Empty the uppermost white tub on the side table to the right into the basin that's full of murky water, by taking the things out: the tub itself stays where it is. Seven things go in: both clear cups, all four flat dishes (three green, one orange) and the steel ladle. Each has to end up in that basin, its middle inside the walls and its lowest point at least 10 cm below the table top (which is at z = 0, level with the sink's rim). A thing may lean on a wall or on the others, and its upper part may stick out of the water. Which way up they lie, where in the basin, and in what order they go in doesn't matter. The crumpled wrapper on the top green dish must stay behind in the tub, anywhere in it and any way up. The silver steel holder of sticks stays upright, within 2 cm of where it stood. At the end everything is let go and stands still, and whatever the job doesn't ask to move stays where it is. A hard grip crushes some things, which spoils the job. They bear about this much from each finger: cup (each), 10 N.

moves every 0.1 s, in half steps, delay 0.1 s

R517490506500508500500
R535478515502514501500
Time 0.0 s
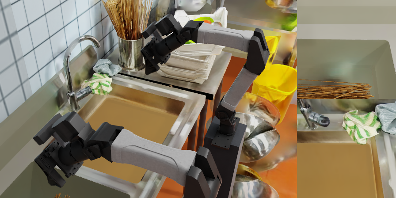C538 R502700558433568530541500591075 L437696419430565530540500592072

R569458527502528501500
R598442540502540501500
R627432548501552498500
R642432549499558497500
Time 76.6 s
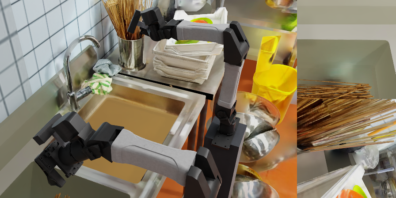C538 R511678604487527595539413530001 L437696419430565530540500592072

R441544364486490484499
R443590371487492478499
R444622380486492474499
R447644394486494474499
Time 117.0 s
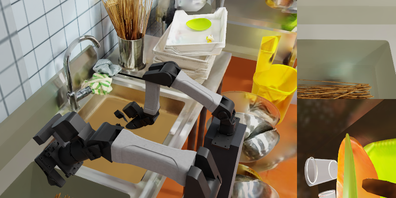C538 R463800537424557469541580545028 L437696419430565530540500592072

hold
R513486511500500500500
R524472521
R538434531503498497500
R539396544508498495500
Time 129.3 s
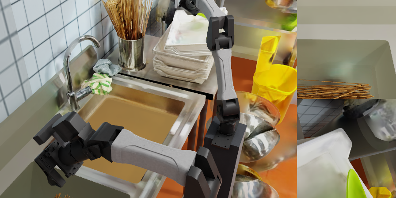C538 R557691670493557582555434551002 L437696419430565530540500592072

R497504503
hold
R497492501
R497494501
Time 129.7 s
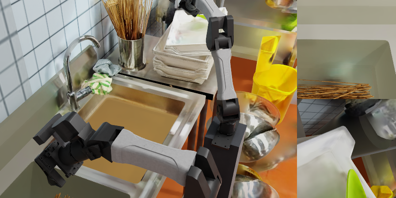C538 R558692670493558581555434552002 L437696419430565530540500592072

hold
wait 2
R492490480
R486482461
R477466423
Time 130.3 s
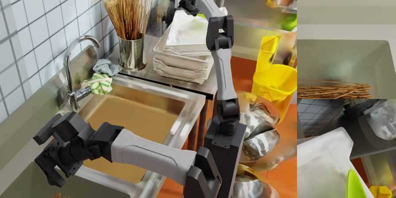C538 R557692670493558581555434552002 L437696419430565530540500592072

R471440392502498501498
R465412362508494503498
R463404344511492504498
R464422334509490503498
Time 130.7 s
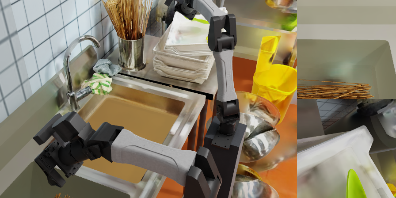C538 R551689654491561579552435556002 L437696419430565530540500592072

R464448334506488502498
R466472337503488499498
R466486337499488497498
R463494338499488497498
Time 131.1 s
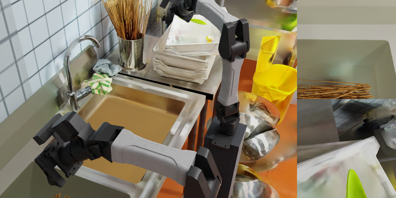C538 R542679627483557580547433558002 L437696419430565530540500592072

R463498338499486497498
R458516345499486497498
R454532351499486496498
R444556367499484496498
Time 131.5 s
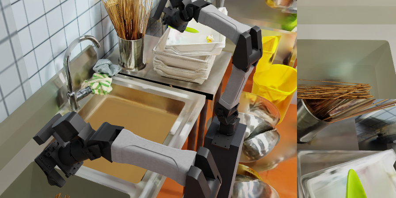C538 R530678601472557578539433563002 L437696419430565530540500592072

R437572379499484496498
R432586401501484496498
R422586416504484501498
R412590436506484506498
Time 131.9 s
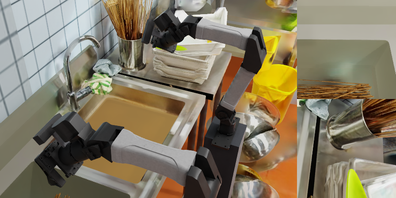C538 R517691580464561571524432570002 L437696419430565530540500592072

R401596449505484508498
R396610458505482508498
R394614457505480510498
R399614457504480512498
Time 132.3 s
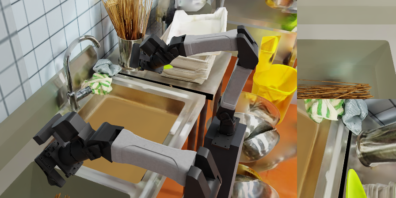C538 R503710569457562566512431572002 L437696419430565530540500592072

R397612456505480515498
R400614458505482515498
R406618455505482515498
R412620455505484515498
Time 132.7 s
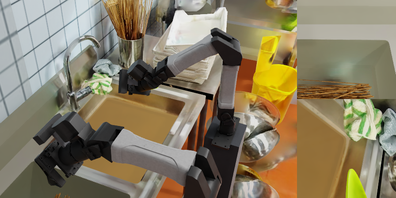C538 R489732561451562561503431573002 L437696419430565530540500592072

R416620455503484514498
R422622457503486514498
R426622456503486514498
R429622455503488514498
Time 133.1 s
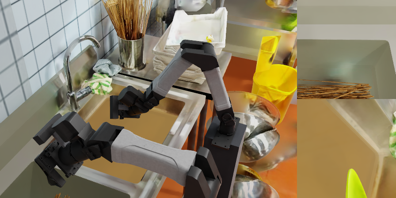C538 R478756553446563557496431572002 L437696419430565530540500592072

R425618454503488516498
R422602457504490518498
R425590460501492520498
R435574468502494518498
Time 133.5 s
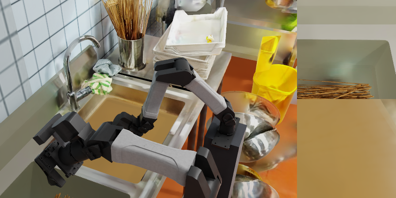C538 R470781545443563553490431572002 L437696419430565530540500592072

R444564473501494515498
R457552478502496513498
R464546481502496511498
R472538483501498509498
